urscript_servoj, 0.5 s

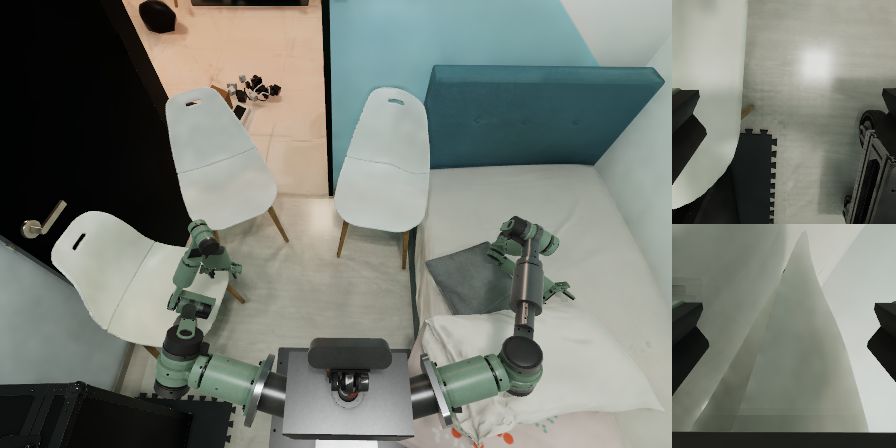R joints -14 56 -58 -58 96 86 29, 324 -840 54, -46 -82 -34, 40 -53 75, 74. L joints 44 70 -82 -110 -55 143 -55, 405 461 122, -2 2 -100, 2 -100 -2, 75. Camera -170 21 1353, 55 1 -83, 1 -100 -1
servoj([-0.2439, 0.9697, -1.0111, -1.0040, 1.6822, 1.5031, 0.5031]) # right
rq_move(5) # right
servoj([0.7643, 1.2154, -1.4272, -1.9165, -0.9679, 2.4934, -0.9616]) # left
rq_move(0) # left

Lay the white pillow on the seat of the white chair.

servoj([-0.2801, 0.9436, -1.0013, -0.8923, 1.6983, 1.4981, 0.4186]) # right
rq_move(0) # right
